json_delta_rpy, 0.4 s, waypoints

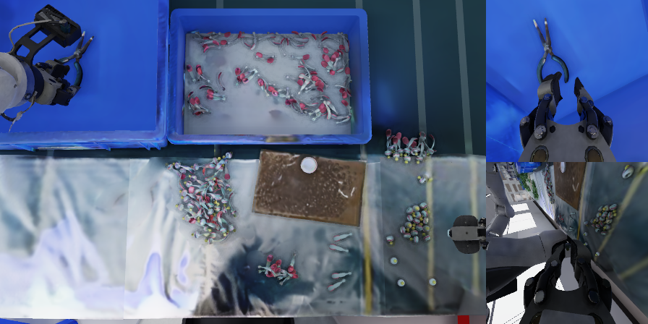R 249 -333 113, -1 87 -49, 0 -49 -87, 10. L 509 319 43, 28 -19 -94, -56 -83 0, 22. Camera 236 2 898, 16 0 -99, 1 -100 0

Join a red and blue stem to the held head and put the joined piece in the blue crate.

{"right": {"position": {"x": -0.1, "y": 0.1, "z": 0.0}, "rotation": {"roll": -0.1, "pitch": 0.0, "yaw": 0.0}, "grip": 0.00}, "left": {"position": {"x": -15.1, "y": -29.3, "z": 140.5}, "rotation": {"roll": 0.5, "pitch": 0.2, "yaw": -8.0}}}
